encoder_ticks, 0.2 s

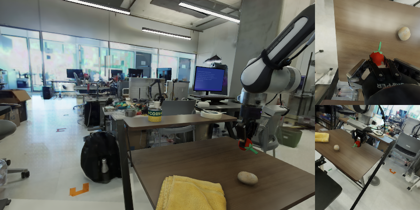R joints -6 46 -2 -97 2 143 -21, 661 -78 80, -1 2 -100, -21 98 2, 39. Camera 252 505 335, 90 -39 -18, -38 -92 6
1981,2576,2030,948,2075,3672,1810,39

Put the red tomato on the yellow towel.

2012,2515,2034,847,2048,3716,1796,0
